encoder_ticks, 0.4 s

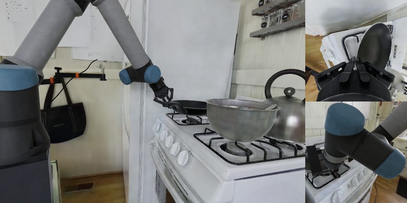R joints -172 -60 113 -169 -111 -52, 628 136 67, 46 -30 -84, 69 -47 55, 6. Camera 96 -539 223, 52 84 -16, 85 -52 3
94,1361,3332,127,783,1452,6

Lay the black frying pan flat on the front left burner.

94,1370,3334,117,783,1452,3
